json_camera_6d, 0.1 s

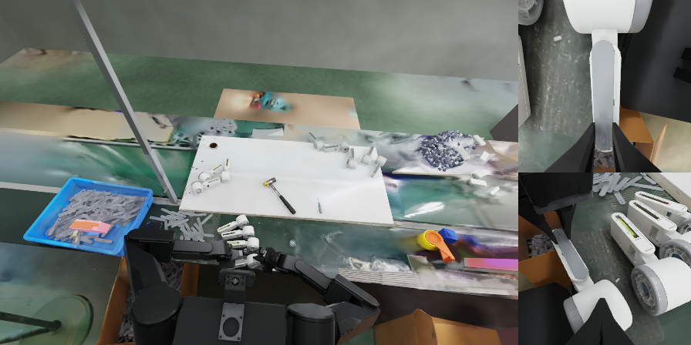R -18 402 1115, -80 7 59, 37 -73 58, 0. L -135 422 1114, 13 60 79, 16 77 -61, 14. Camera 1167, 2 -62 -78
{"right": {"position": [-0.018, 0.402, 1.115], "rotation": [-0.469, -0.684, -0.559, 0.368, -0.727, 0.580], "gripper": 0.000}, "left": {"position": [-0.135, 0.422, 1.114], "rotation": [0.979, -0.206, -0.002, 0.161, 0.772, -0.615], "gripper": 0.014}}

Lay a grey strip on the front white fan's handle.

{"right": {"position": [-0.019, 0.407, 1.121], "rotation": [-0.480, -0.687, -0.546, 0.363, -0.722, 0.589], "gripper": 0.000}, "left": {"position": [-0.137, 0.424, 1.115], "rotation": [0.979, -0.203, 0.008, 0.164, 0.769, -0.617], "gripper": 0.010}}
